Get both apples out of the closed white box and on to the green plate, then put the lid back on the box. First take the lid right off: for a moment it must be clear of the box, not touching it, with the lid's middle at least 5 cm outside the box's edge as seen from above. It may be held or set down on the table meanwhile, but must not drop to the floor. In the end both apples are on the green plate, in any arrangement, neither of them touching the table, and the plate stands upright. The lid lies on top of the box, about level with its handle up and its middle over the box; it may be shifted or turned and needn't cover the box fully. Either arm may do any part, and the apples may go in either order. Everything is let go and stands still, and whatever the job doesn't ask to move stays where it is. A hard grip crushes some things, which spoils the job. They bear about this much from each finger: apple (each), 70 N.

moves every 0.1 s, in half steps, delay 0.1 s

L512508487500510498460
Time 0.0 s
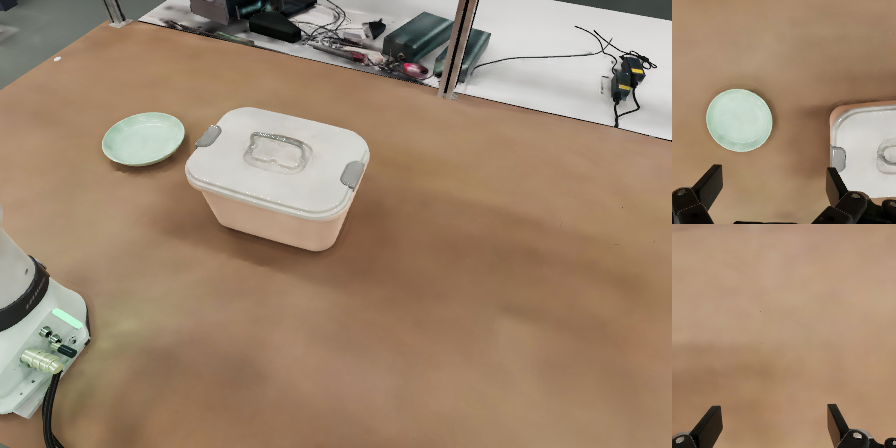C551 R677565377503600506594499465087e630520266 L424583465497599490591498458088e382519360

L523518474500520498460
L548536449502540496460
L567550427505554494466
L583560405507568493476
L587566391507576491485
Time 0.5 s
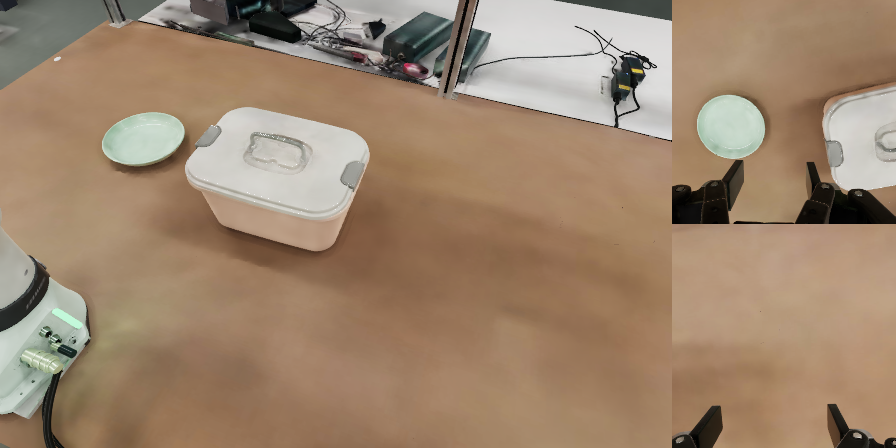C551 R677565377503600506594499465087e630520266 L431589459497599490581497442052e382518357

L586570385507580491494
L584570383507582491500
L582572385507584491500
L584572385507584489500
L583572387507584491500
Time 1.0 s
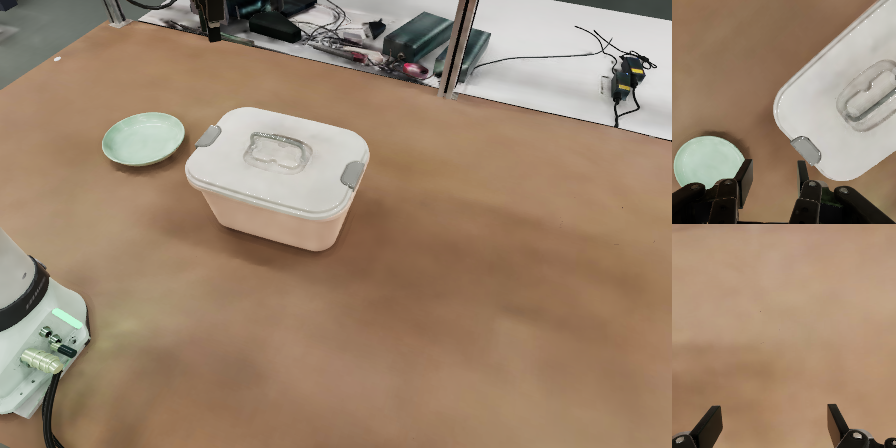C551 R677565377503600506594499465087e630520266 L450603439496600494542496409042e381516347

L585570387505582491500
L583568391505580491500
L582564397505578491500
L571556409505568493500
L559546422503560494500
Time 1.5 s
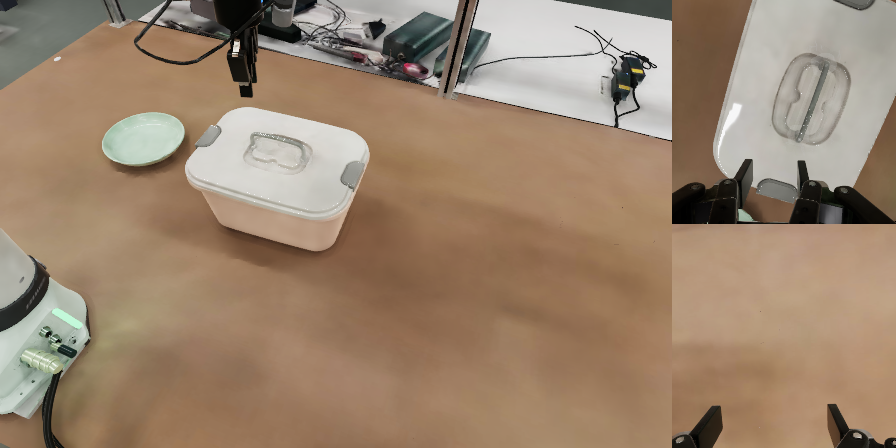C551 R677565377503600506594499465087e630520266 L468617419497600498492498400042e381516343

L543534444503546494500
L532524463503534494500
L520514482502520496500
L511508491500512496500
L506504497500508496500
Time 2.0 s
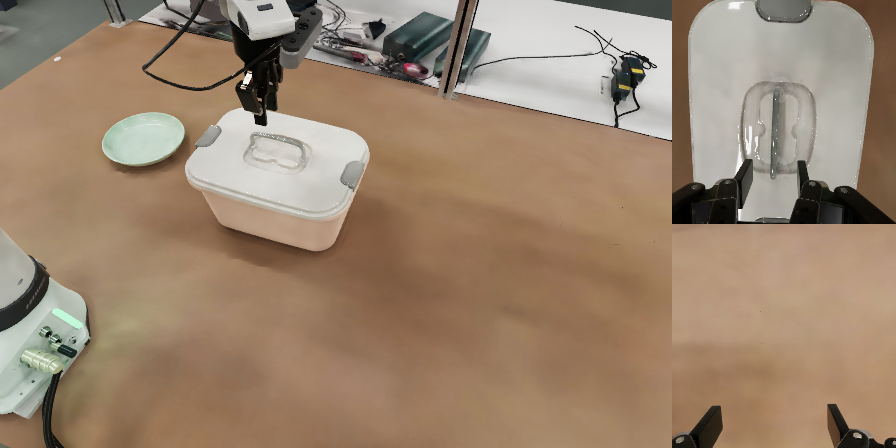C551 R677565377503600506594499465087e630520266 L475622410498600500469499405042e382516342

L506502499500506496500
L506502499
L506502499
L504502498
L502502496
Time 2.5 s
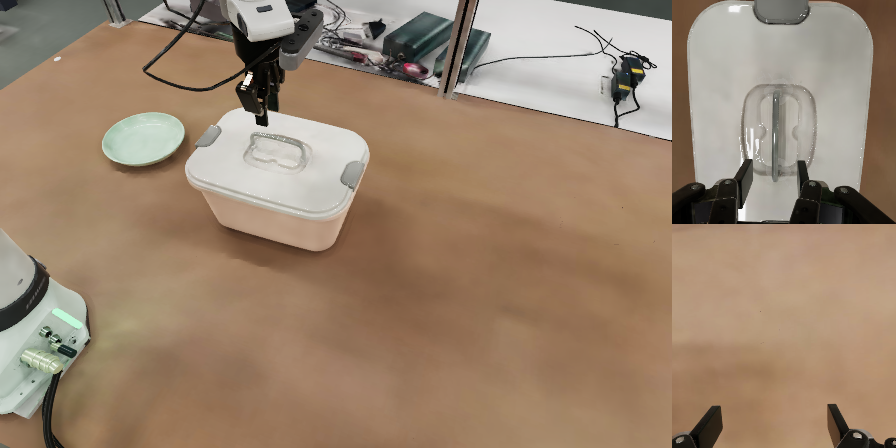C551 R677565377503600506594499465087e630520266 L475622410499600501466500406042e382516342

L502500496
hold
hold
hold
hold
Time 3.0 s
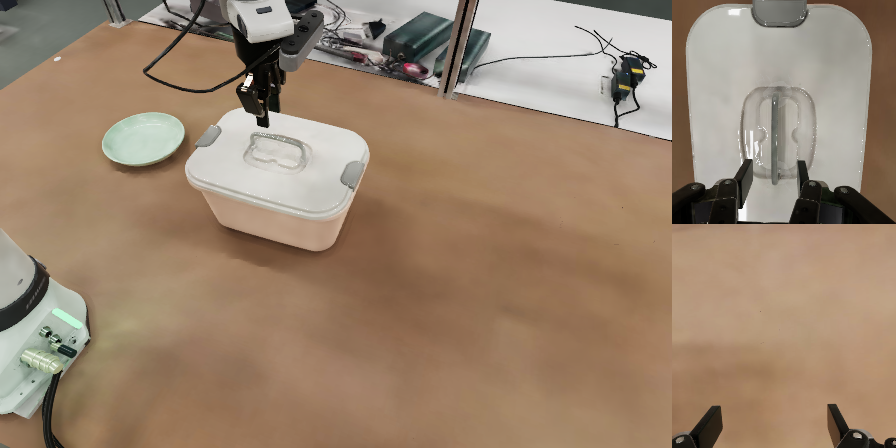C551 R677565377503600506594499465087e630520266 L476623409499600500466500406042e382516342

hold
L506516501
L512536501
L518560502
L520578502500502502500
L516578504
L512568503
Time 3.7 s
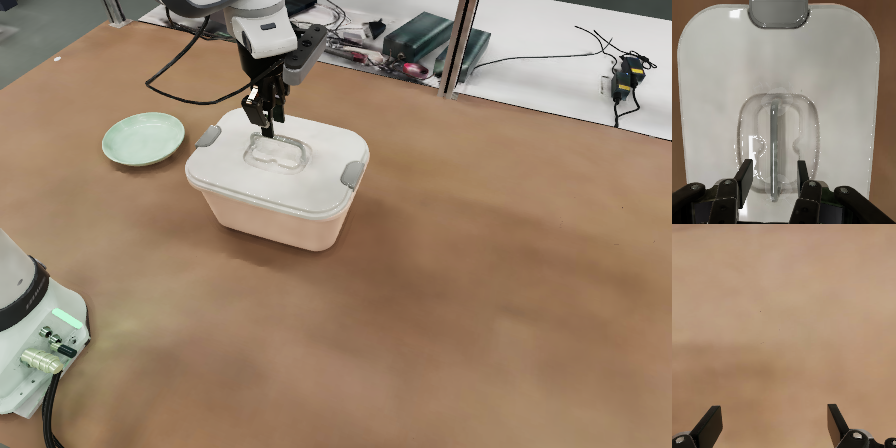C551 R677565377503600506594499465087e630520266 L478630409501600500465500406042e384516344

L507550507
L505536507
L503524508
L501518508
L501512506
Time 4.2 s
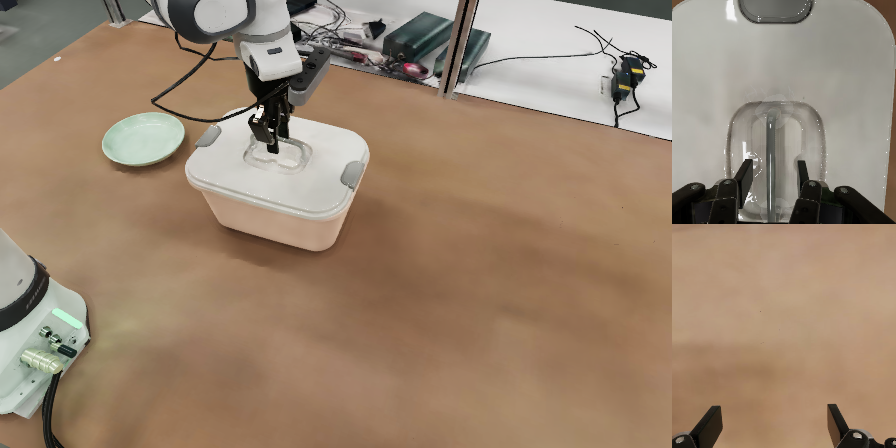C551 R677565377503600506594499465087e630520266 L479638409501600499464499407042e388517348

L501508506
L501506506
L501506506
L501508506504498504460
L501508506504498502460
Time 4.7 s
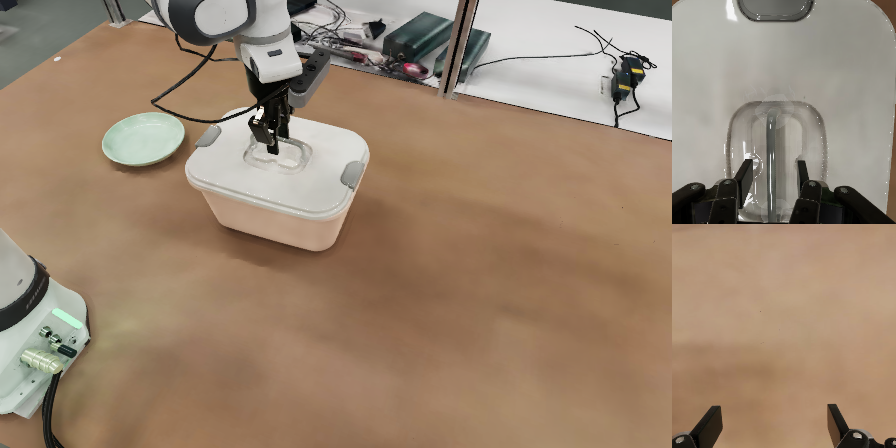C551 R677565377503600506594499465087e630520266 L479638409500600499464500407041e388517348

L502506504502498502460
L502504504500498502470
L502500504500498500480
L502498504500500500489
L502498502500500500491
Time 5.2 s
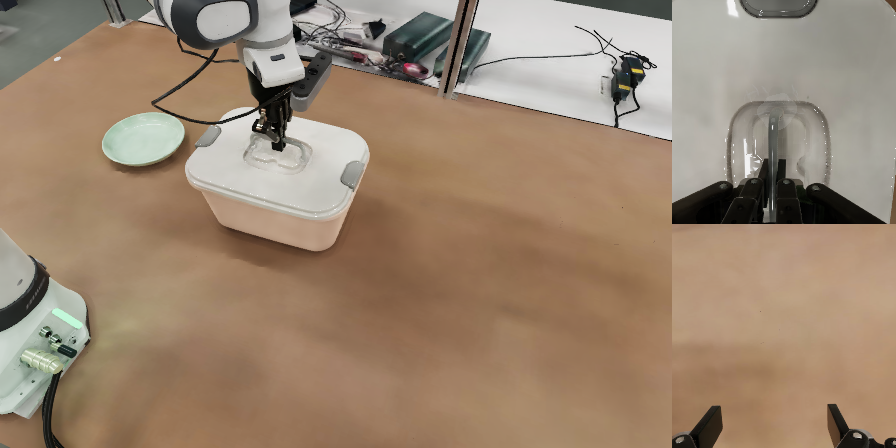C551 R677565377503600506594499465087e630520266 L479639409499600501465500406008e389518349

L502498502500500500491
L502476502500500500491
L502452502
L503424508
L502398516
L507400545
L506420567
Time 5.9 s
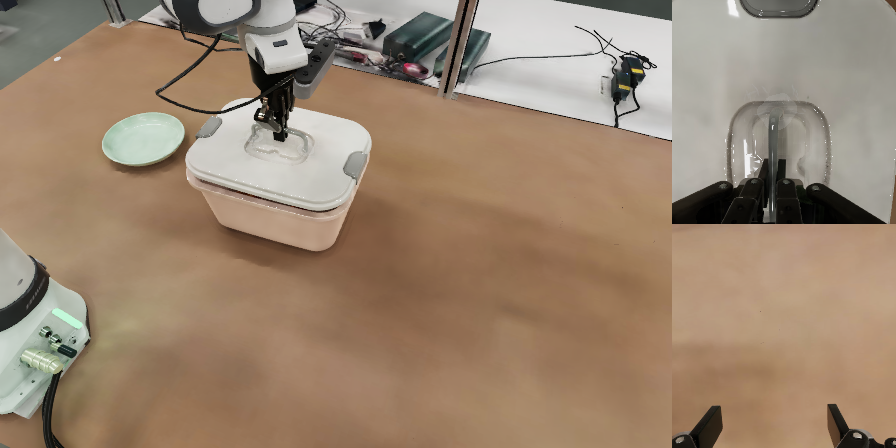C551 R677565377503600506594499465087e630520266 L480633412499600501465501406008e389518349

L510452606
L514476641496504504492
L523494666494504503492
L532502679494506503492
L537504683494506503492
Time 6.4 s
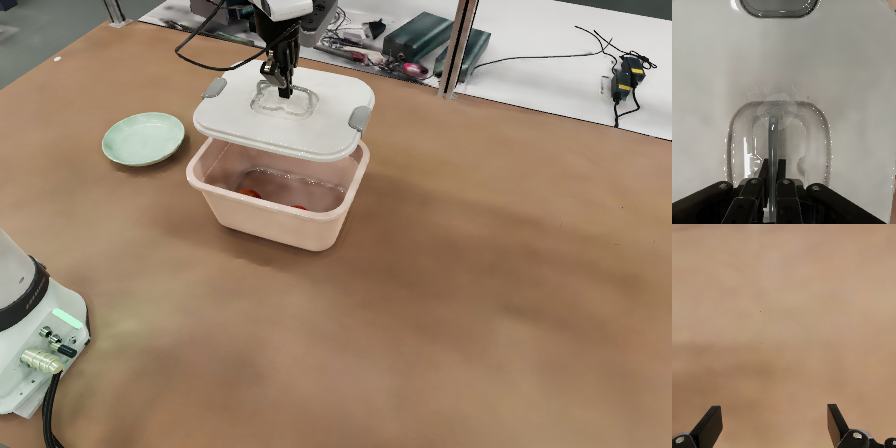C551 R677565377503600506594499465087e630520266 L482624434501600503468503405008e392520357

L542502682494506503492
L542496676494508503492
L543494672496508504492
L539502649496508504492
L536512629496508504492
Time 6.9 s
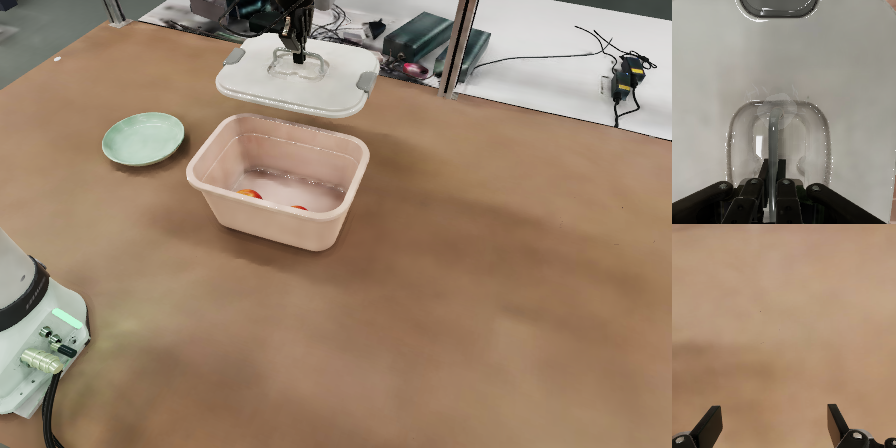C551 R677565377503600506594499465087e630520266 L487626466500600502468502405008e404533378

L528544590496508504492
L523570561498508502492
L515608530498508502492
L510630515498508502492
L509644509500508500492
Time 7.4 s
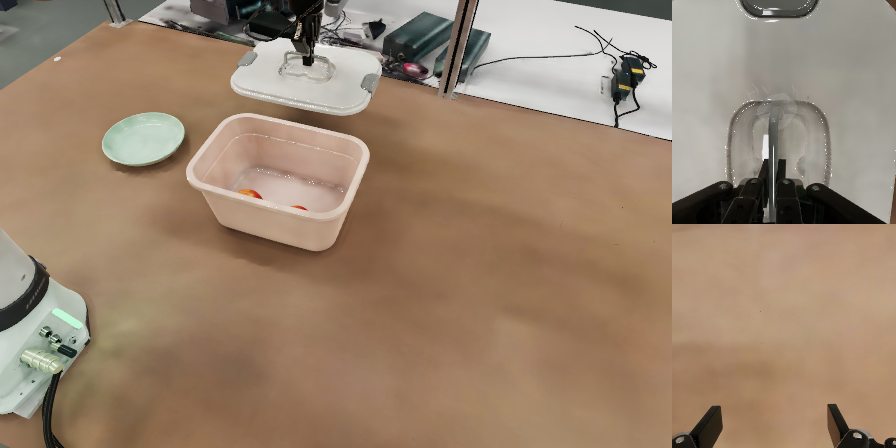C551 R677565377503600506594499465087e630520266 L490640480499600500468500405008e411547390

L505650507502506500492
L500634504502506500492
L498614502502506500492
L498580502
L498554502
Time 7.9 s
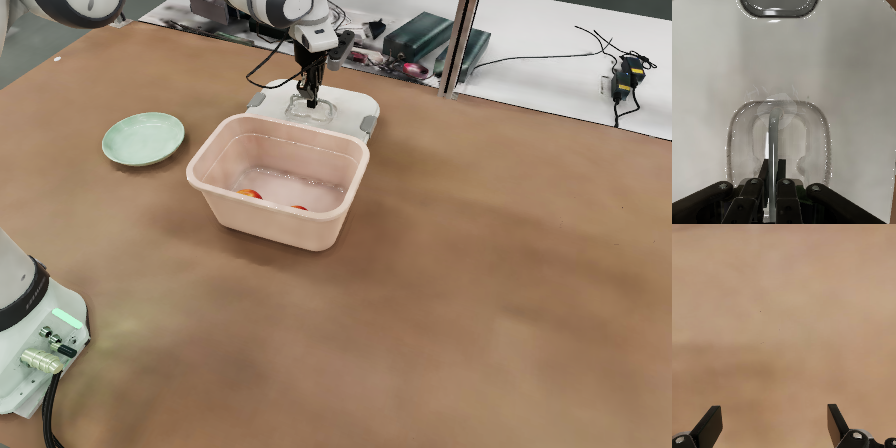C551 R677565377503600506594499465088e630520266 L491669481499600499467499406008e415558396

L498530502
L498516502
L496506502
L496500502
L496496502
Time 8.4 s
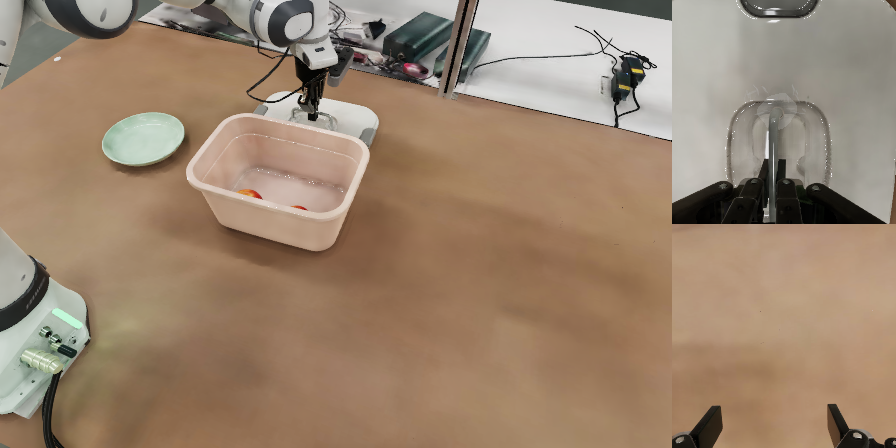C551 R677565377503600506594499465088e630520266 L492677481500600499467499406008e417562398

L496494502
L496494502504504500534
L496494502504504500534
L496494500502504502533
L494496495500504502524
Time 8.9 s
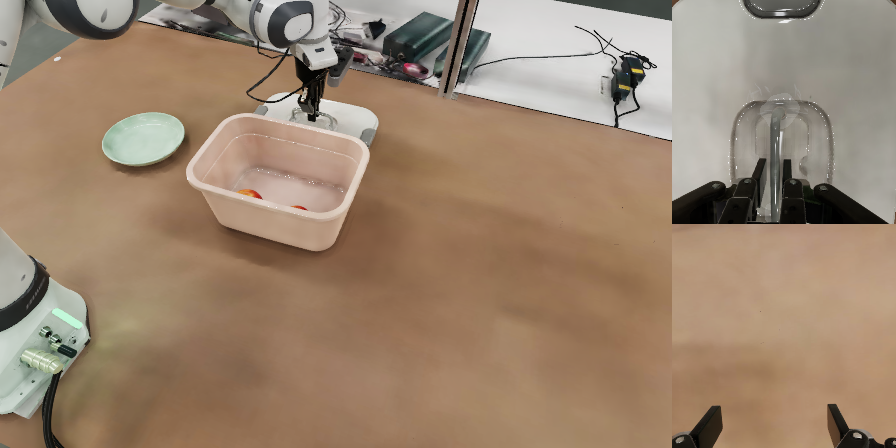C551 R677565377503600506594499465088e630520266 L492677482500600500466500406022e417562398

L495496493500504502515
L495496493500502502506
L495496493
L497498494
L496498496
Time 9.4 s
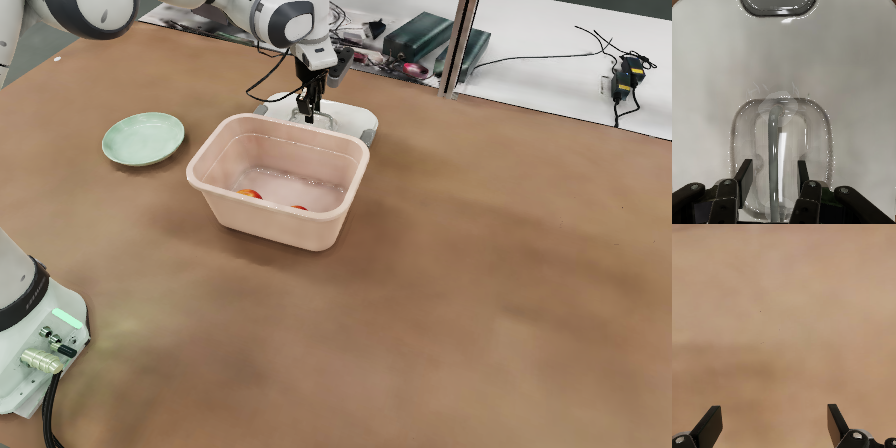C551 R677565377503600506594499465088e630520266 L491676481499600501465500406042e417561397

hold
hold
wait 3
L502478500
L502456500
L500412498
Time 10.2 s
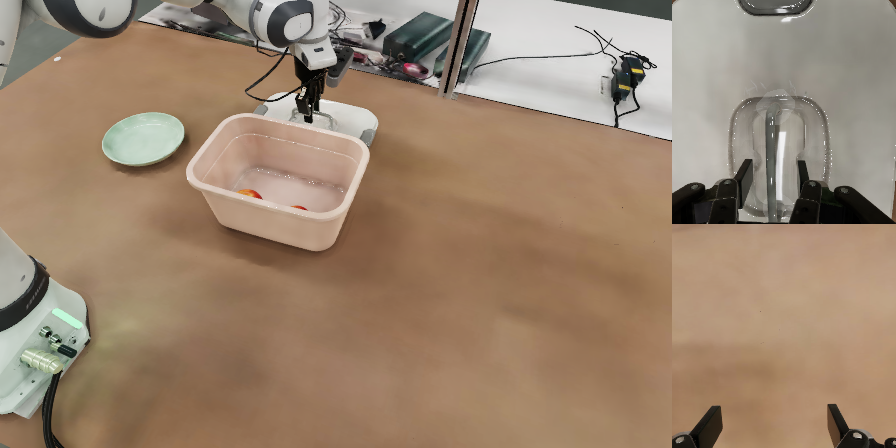C551 R677565377503600506594499465088e630520266 L491675481499600501465501406042e416559396

L499378492498498500500
L495358469496486500540
L494352447496474500540
L486374412496454500540
L479396383496438500535
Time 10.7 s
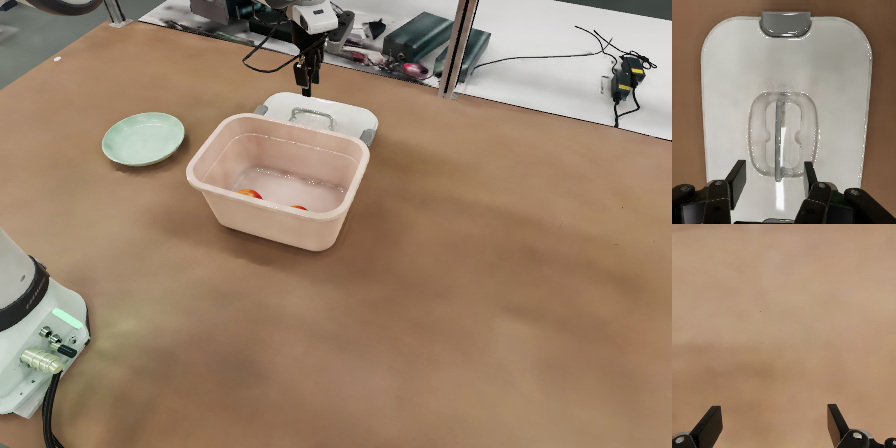C551 R677565377503600506594499465088e630520266 L491653480499600502471502404057e413550391

L472420358496424500526
L465432347496418502517
L461442345496414502508
L461446347498412500500
L461456349500410498500
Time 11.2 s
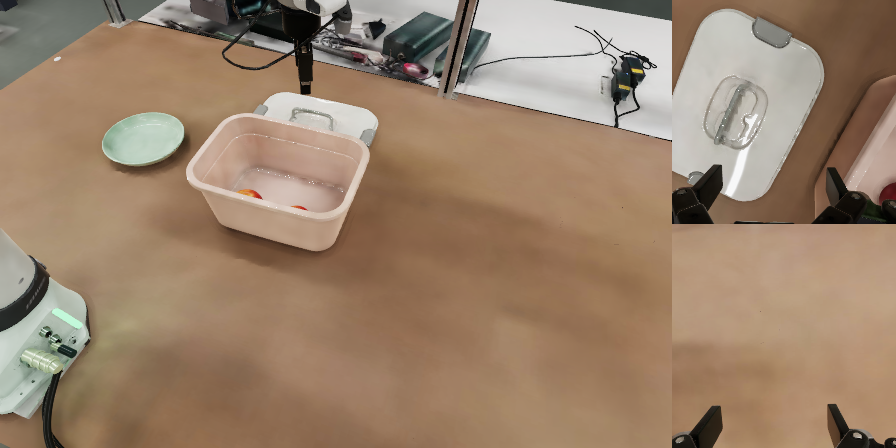C551 R677565377503600506594499465088e630520266 L488638456498600500516500401088e406532375

L462464353502410498500
L466476355502410496500
L470484358502410496500
L473492362503412494500
L479496367505414494500
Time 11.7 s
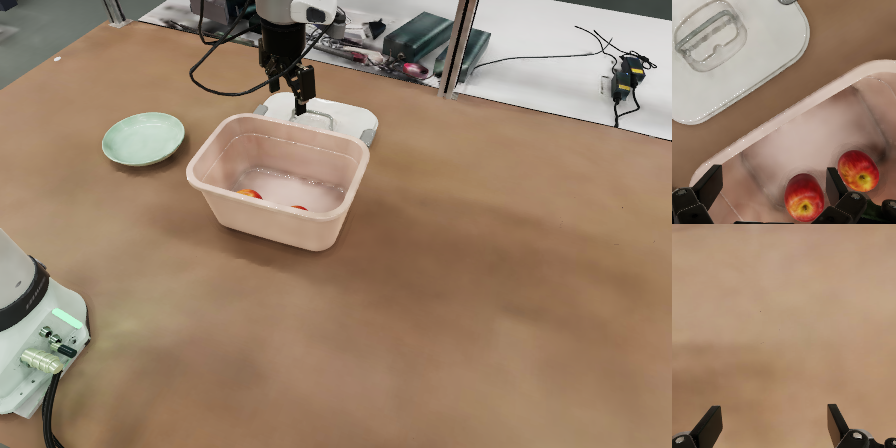C551 R677565377503600506594499465088e630520266 L481632429496600498565501424088e396521358

L485498384505424494500
L489496398505434494500
L496494427503448494500
L502494450503460492500
L509492475503474492500
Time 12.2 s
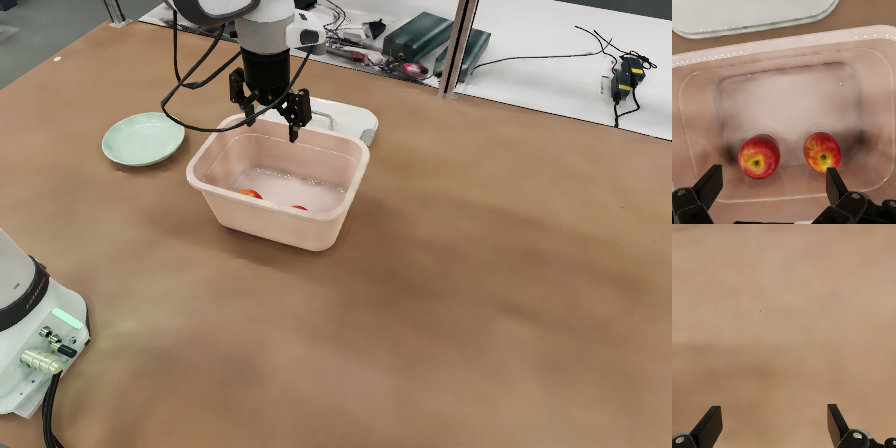C551 R677565377503600506594499465088e630520266 L475633408496600498591503459088e387517347

L515492490503484492500
L521492496503490494500
L524492499503494494500
L526492501503494494500
L526492501503494494500
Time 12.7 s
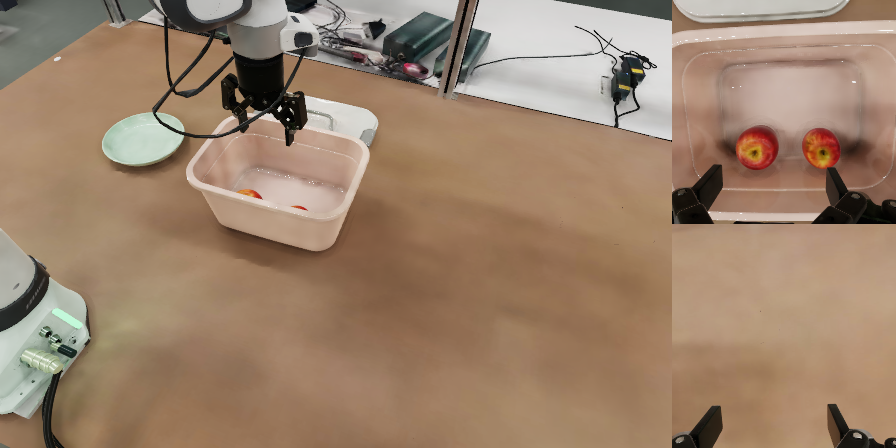C551 R677565377503600506594499465088e630520266 L474633406497600498593502463088e385517345

L522494501500496496500
L516494500
L510496503
L507496505
L506498505
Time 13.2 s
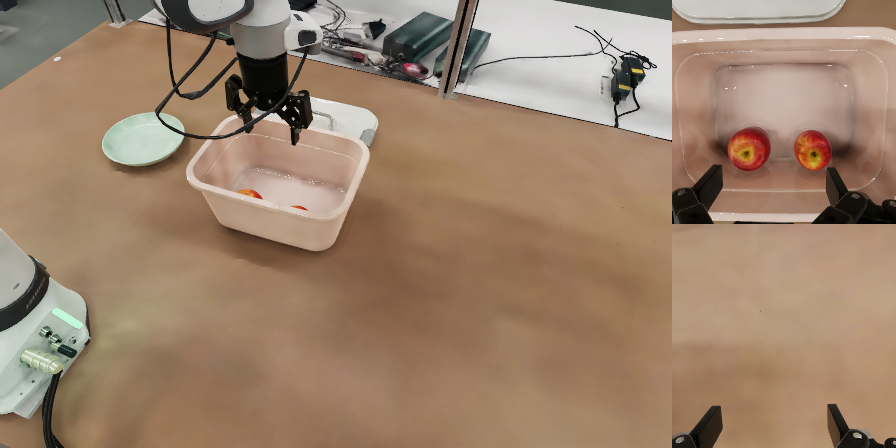C551 R677565377503600506594499465088e630520266 L476632406499600499594500465088e385517345

L504500504
hold
hold
L500504502
hold
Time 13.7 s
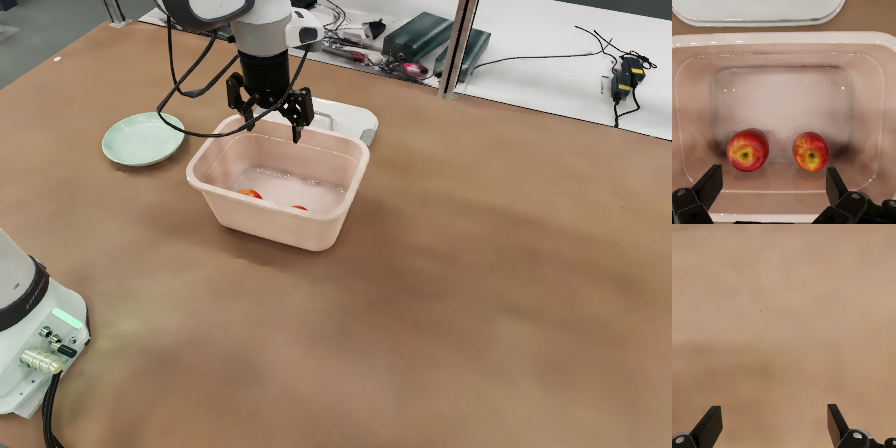C551 R677565377503600506594499465088e630520266 L477632406500600499594500465088e385517345

hold
hold
hold
hold
L496498498
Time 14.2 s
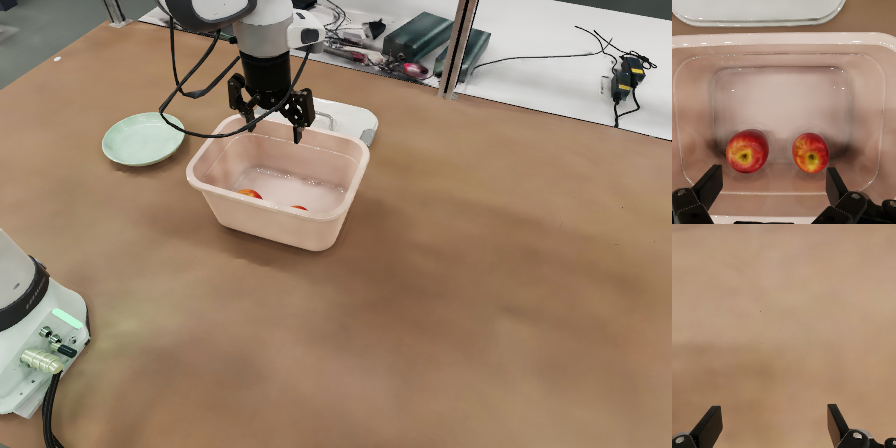C551 R677565377503600506594499465088e630520266 L477632407499600499594500466088e386517346

L496498498
L501518490
L508536481496500502500
L518568468492500503500
L525594459487500505500
L533612455487500505500
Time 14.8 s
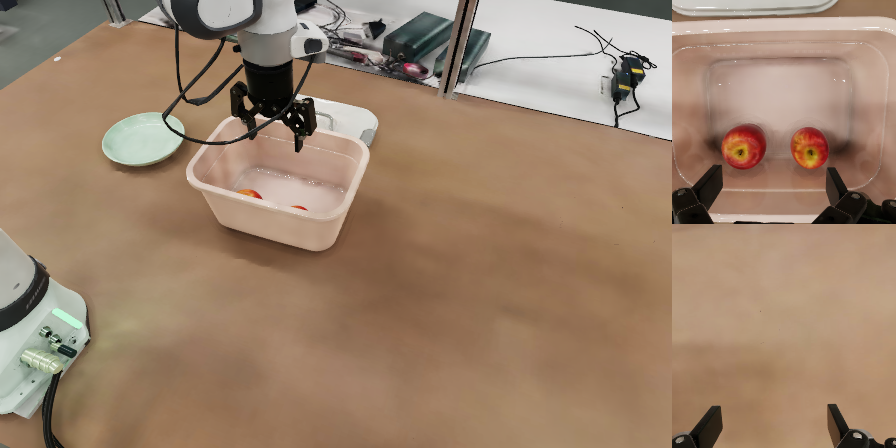C551 R677565377503600506594499465088e630520266 L478637403497600496594501465088e389518348

L539618454487498505500
L541614456490498503500
L543604461490498503500
L540582470492498501500
L535562480
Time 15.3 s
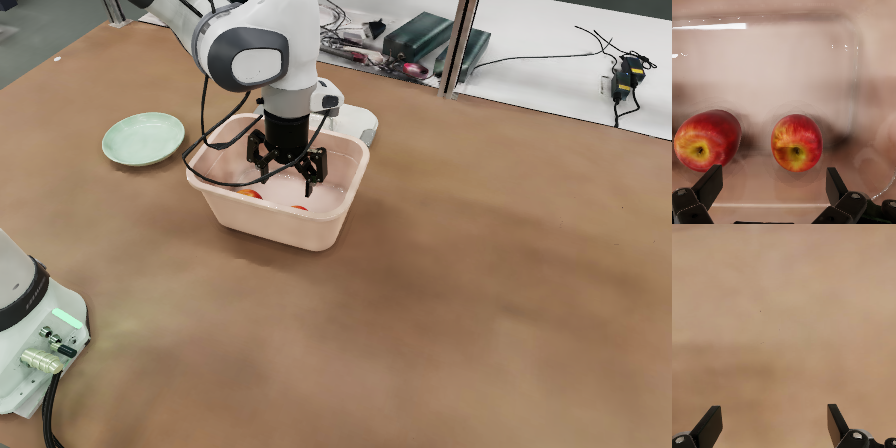C551 R677565377503600506594499465088e630520266 L482657394492599486593502464088e400522356

L527536493
L518518498
L514506502
L512502501
L510502501
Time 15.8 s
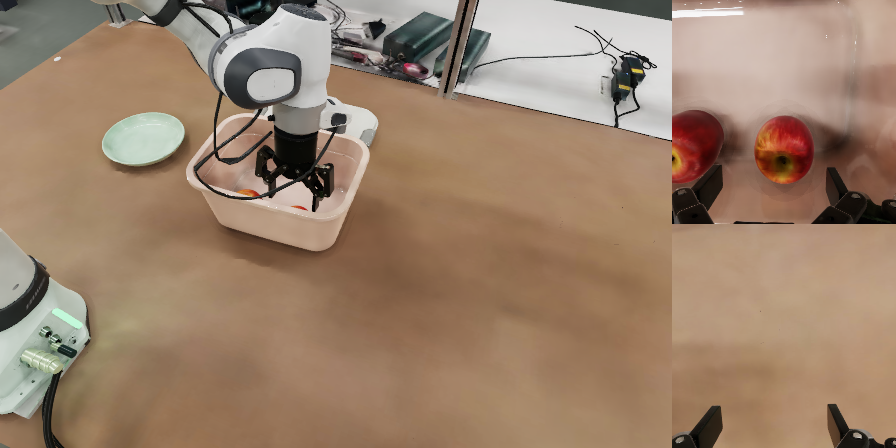C551 R677565377503600506594499465088e630520266 L484663392491598483593502464088e405525359

L510502501
L506502499
hold
L498504500
L494504501
